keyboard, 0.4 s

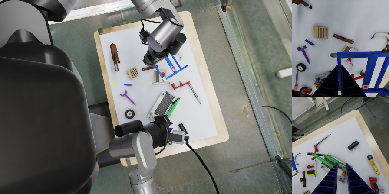R 109 792 7, 60 77 21, -6 30 -95, 20. L 39 836 305, -12 99 2, 83 9 55, 8. Camera 995, 0 99 17, 100 0 0

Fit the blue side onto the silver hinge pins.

R> d21 r16 w77 k5 q23 l7 L> d35 r43 s72 e1 j3 x8
